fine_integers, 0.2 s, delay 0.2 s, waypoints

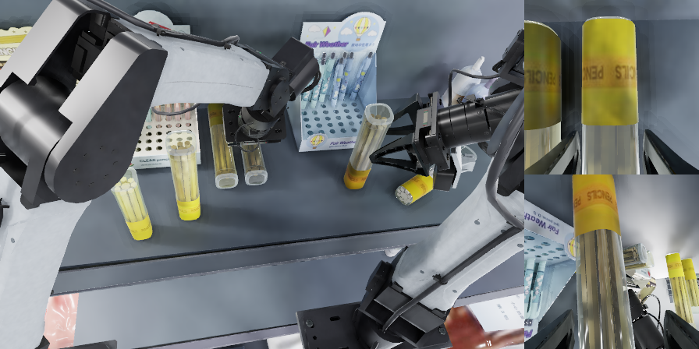R 239 -287 125, 32 69 -65, -88 48 7, 64. L 369 -102 20, 48 1 -88, 0 -100 -1, 46. Camera -85 -10 546, 55 -16 -82, -17 -98 8
23878,-28662,12453,-11767,20479,6219,6396,36869,-10230,1967,-30305,32,-7735,4563

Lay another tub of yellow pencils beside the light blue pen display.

25410,-28589,11667,-11803,20352,5528,6412,35655,-9866,6232,-30285,21,-7570,4458
